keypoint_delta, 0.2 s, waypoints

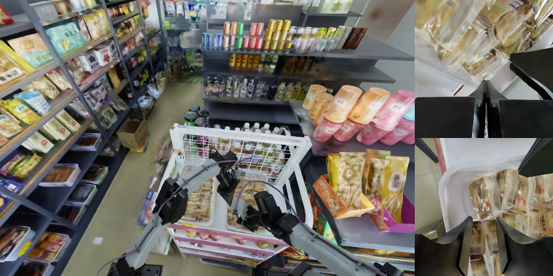R 163 781 248, -62 72 31, 31 -14 94, 31. L 119 765 318, 47 81 -35, 61 -58 -53, 0. Camera 869, 1 72 70, 100 -1 0

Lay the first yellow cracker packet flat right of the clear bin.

R494496508495496496496493505 L507505496502490485497497489
